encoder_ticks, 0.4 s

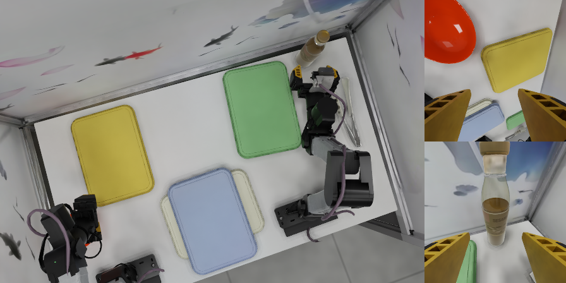R joints -21 103 29 60 0 -1, 412 -466 119, 91 -35 -22, -36 -93 0, 83. L joints 5 63 51 -61 8 -70, 226 308 149, 31 -10 -94, 91 -27 33, 73. Camera 230 -65 1212, 7 -3 -100, -34 -94 0
1810,3215,2383,2730,2049,2041,83,2103,2760,2630,1355,2135,1257,73

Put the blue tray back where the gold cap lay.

1841,3015,2307,2511,2048,2047,73,2050,2721,2596,1347,2141,1280,73
